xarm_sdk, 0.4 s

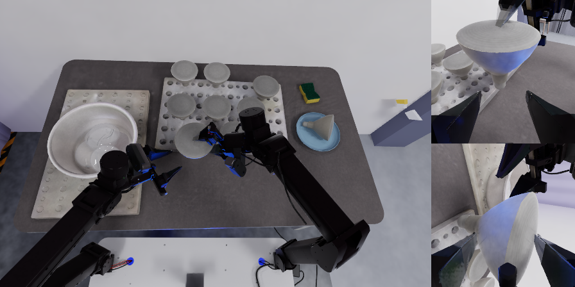R 317 -13 275, 18 85 -49, 8 48 87, 73. L 277 72 238, 49 -81 -32, -86 -51 0, 58. Camera 2 -2 925, 44 -7 -90, -2 -100 7
right.set_servo_cartesian([317.3, -13.2, 275.3, 119.2, 0.8, 168.8])
right.set_gripper_position(675)
left.set_servo_cartesian([276.6, 72.0, 237.9, 179.7, -71.3, -58.8])
left.set_gripper_position(540)

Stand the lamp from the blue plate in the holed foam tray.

right.set_servo_cartesian([317.3, -13.4, 275.1, 119.2, 0.8, 168.8])
right.set_gripper_position(300)
left.set_servo_cartesian([306.3, 33.1, 223.8, 183.1, -73.1, -61.9])
left.set_gripper_position(453)
